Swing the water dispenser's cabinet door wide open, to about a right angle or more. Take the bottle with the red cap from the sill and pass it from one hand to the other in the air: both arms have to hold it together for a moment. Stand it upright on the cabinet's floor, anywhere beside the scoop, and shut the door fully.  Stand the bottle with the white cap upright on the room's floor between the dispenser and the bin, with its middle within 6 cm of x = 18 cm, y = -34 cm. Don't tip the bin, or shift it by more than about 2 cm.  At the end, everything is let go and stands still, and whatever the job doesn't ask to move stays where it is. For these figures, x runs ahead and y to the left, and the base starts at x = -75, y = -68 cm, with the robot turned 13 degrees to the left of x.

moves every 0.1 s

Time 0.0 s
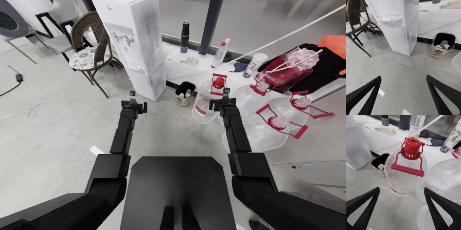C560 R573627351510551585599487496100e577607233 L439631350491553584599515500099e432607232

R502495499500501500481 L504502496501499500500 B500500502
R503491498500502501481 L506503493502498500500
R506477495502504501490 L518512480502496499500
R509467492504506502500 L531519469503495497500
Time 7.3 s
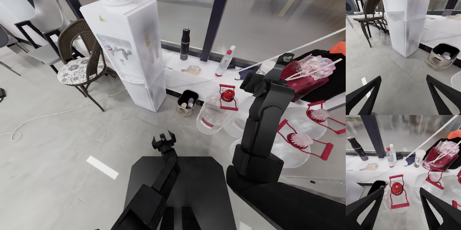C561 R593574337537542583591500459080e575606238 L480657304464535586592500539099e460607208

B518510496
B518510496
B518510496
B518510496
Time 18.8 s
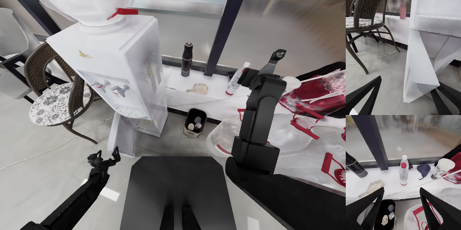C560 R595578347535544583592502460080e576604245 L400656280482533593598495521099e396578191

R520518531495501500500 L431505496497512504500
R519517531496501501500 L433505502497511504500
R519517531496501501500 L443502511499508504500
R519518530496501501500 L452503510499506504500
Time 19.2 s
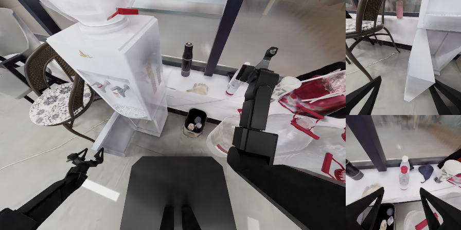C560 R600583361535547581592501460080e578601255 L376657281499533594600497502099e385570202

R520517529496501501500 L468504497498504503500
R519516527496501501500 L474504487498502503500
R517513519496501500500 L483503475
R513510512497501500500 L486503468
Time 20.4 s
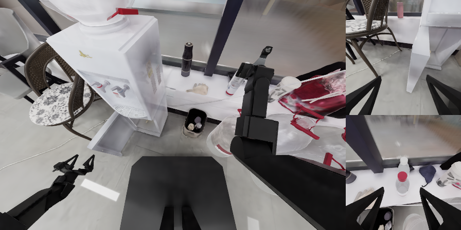C560 R606589371535551579591500459080e581596263 L367657270501533594600499499099e383568204

L498501497
hold
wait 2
R503503505 L506499498
R505507511 L512498497500502500500
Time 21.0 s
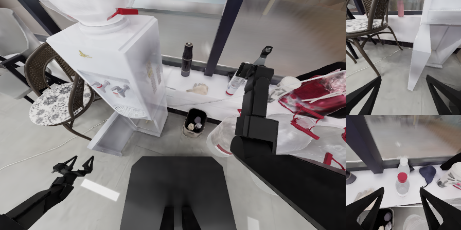C560 R607589373535550579591500459080e582596264 L367658268501535594600500499099e382567203

R509513518 L530493496502505498500
R511518523 L543489498504507498500
R512521524 L558486498505509497500
R511523523 L564484501506509497500
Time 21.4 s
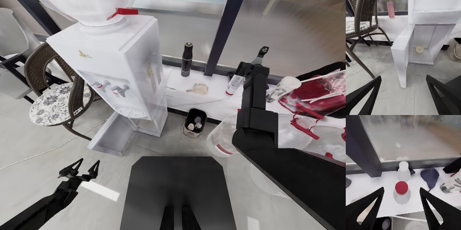C560 R611594382536549580591500459080e583592269 L381656264510534594599502489099e382564198

R508519516 L568482511506510495500
R505515511 L568483518506511495500
R503509505 L564484524506510495500
R501505501 L560486525505509495500e509512497
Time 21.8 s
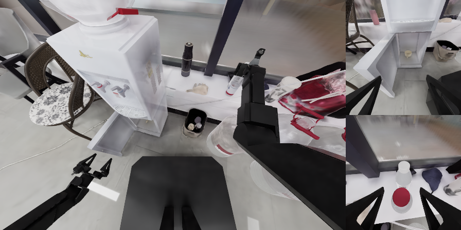C560 R613598386535551579591500459080e584589273 L399651268523530593597502476099e382563196

L552487525505507495500
L542487526506504494500
L529487525506503496500
L522490520504501497500
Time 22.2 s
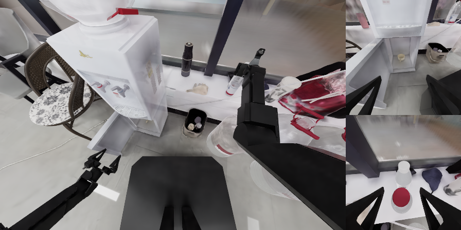C560 R613598386535551579591500459080e584589273 L413648273532528591594500467099e384566196

L516494512503500497500
L513494510503500497500
L511495510503499498500
L511495510503499497500
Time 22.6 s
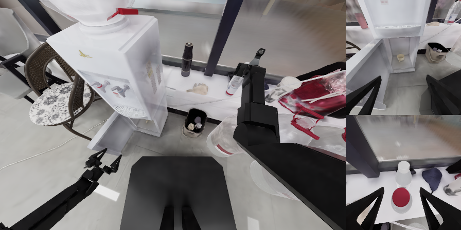C560 R613598386535551579591500459080e584589273 L414648274532528590594501466099e384566196

L511495509503500497500
L510495510503499497500
L508496508502499498500
L504497504
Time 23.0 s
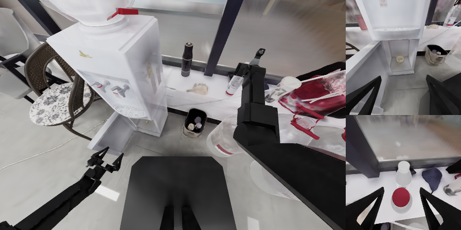C560 R613598386535551579591500459080e584589273 L417647276533525591594499466099e385567196

L501499502
hold
hold
hold
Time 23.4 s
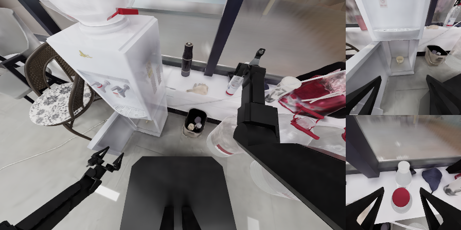C560 R613598386535551579591500459080e584589273 L417647276533525591594499466099e385568196

hold
hold
R499499500500500500460
R499499500500500500460
R498499500500500500460
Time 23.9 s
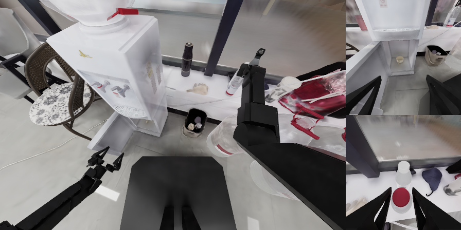C560 R613598386535551579591500459046e584589273 L417647276533525591594499466099e385568196

R498499499500500500460
R497499499500500500463
R497499500500500500464
R497499500500500500464
R497499500
R497492500
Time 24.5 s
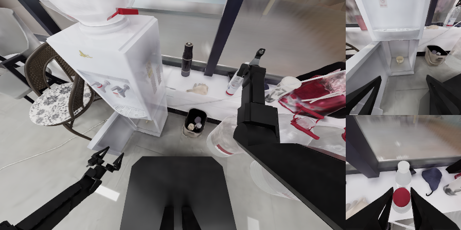C560 R613598386535551578591500459038e584589273 L417647276533525591594499466099e385568196

R497485500
R493476499 L507497500500501500500
R488470497503499499490 L513495500500502500500
R473469492504498498490 L532488500501505499500
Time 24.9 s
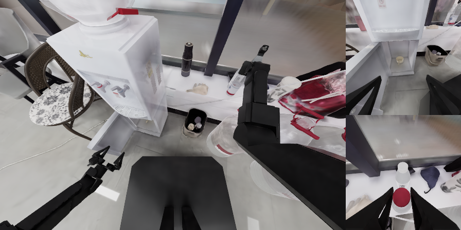C560 R612592383536553577591500457038e583590272 L419646277533525591594501465099e385568196

R458475485503497498490 L547484499501507498500
R438483481503491499490 L561478498502509496500
R433487478503486500490 L565476496502510497500
R436486476504483500490 L566475495501510496500
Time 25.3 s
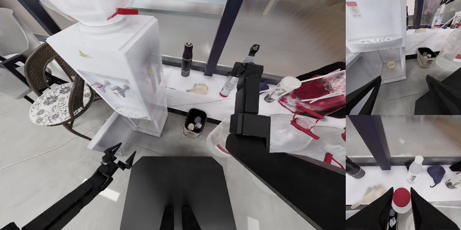C560 R592590374526554580595500469038e577596265 L440639278544523587589501455099e388571195

R439485475504481500490 L566475496501509496500
R438487474504480499490 L565474499502509497500e516516495
R437488473504480500490 L565473501502509496500
R439490468503480501490 L563471509503508496500
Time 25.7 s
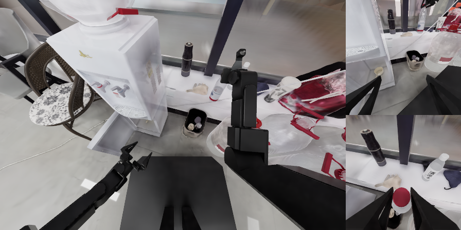C560 R569588364503553585600500496038e576601255 L465632278554523581583500444099e394577194

R441492464503479501490 L563472512503508497500
R448496457503480500490 L561473517503508497500
R453497454503480500490 L560474519503508496500
R458498450503480500490 L556476522503507497500
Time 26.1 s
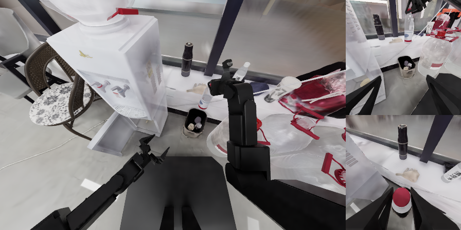C560 R549590347477552582597502525038e576605242 L488624285563520575577500436099e403588200

R463498449503481499490 L554479523502506498500
R465499448503481499490 L546482519502506498500
R463500448502480500490 L537484515502505498500
R464500451502481500490 L523492509500503499500
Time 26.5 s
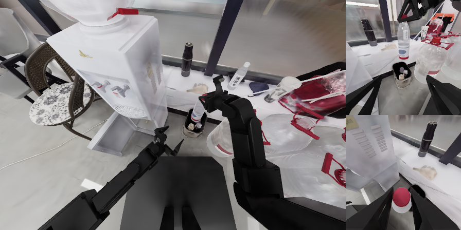C560 R535593327456552573586502550038e580606228 L505618293568518571572499431099e413597209

R467500454503483500490 L516496505
R472499462502486500490 L507499500
R476499468501488500490 L503501498
R483497479502492501490 L501502498
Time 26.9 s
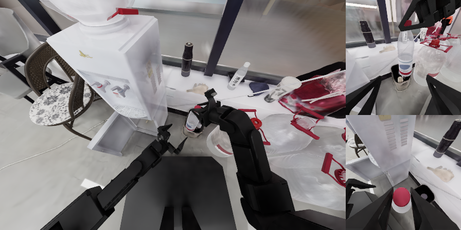C560 R526595314445552565577502564038e583605220 L508616294569517570572498430099e415598211

R488495486502494501490 L501502498
R494495492501497500490 L501502498
R496496495 L501502498
R497496497 L500502499
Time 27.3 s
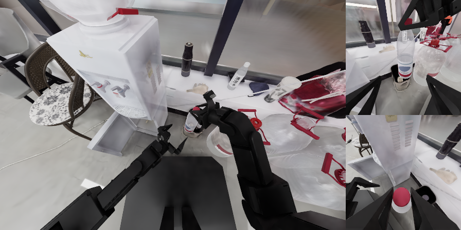C560 R523594311442551563574502567038e584605219 L508616293569517570571498430099e415598211

R496496497 L500502499
R497496498
R497496498
R498497498
R499498499
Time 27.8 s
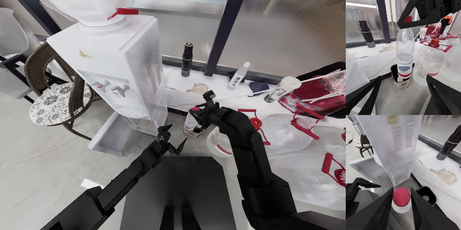C560 R523593311441551563574501567038e584605219 L508616293569517570571498430099e415599211

hold
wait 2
L504501504
L509501509
L518501518
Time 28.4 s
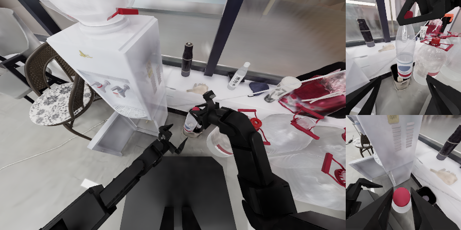C560 R523593311441551563574501567038e584605219 L510618295569518570571499430099e417600213

L524500523
L526502525
L526503524
L524504523
